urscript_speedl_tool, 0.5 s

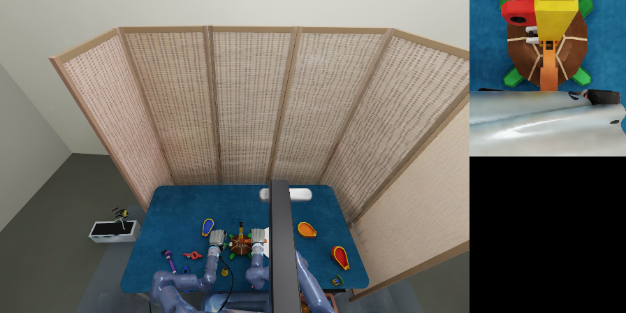R 117 1226 484, -23 97 2, -2 -3 100, 19, tips -32 86 128, -31 128 130, -28 83 92, -42 84 79, -72 97 93. L -58 1224 475, 49 87 0, 4 -2 100, 31, tips 17 81 124, 15 134 127, 15 85 84, 29 85 71, 58 99 87. Camera 1302, 0 72 70, 100 0 0

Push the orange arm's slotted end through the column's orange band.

speedl(in_tool([0.006, 0.000, 0.003, 0.00, 0.01, 0.00]), a=5) # right
rq_move(255) # right
set_thumb([0.000, 0.000, 0.000]) # right
set_index([0.000, 0.000, 0.000]) # right
set_middle([0.000, 0.000, 0.000]) # right
set_ring([0.000, 0.000, 0.000]) # right
set_little([0.000, 0.000, 0.000]) # right
speedl(in_tool([0.000, 0.000, 0.000, 0.00, 0.00, 0.00]), a=5) # left
rq_move(158) # left
set_thumb([0.000, 0.000, 0.000]) # left
set_index([0.000, 0.000, 0.000]) # left
set_middle([0.000, 0.000, 0.000]) # left
set_ring([0.000, 0.000, 0.000]) # left
set_little([0.000, 0.000, 0.000]) # left
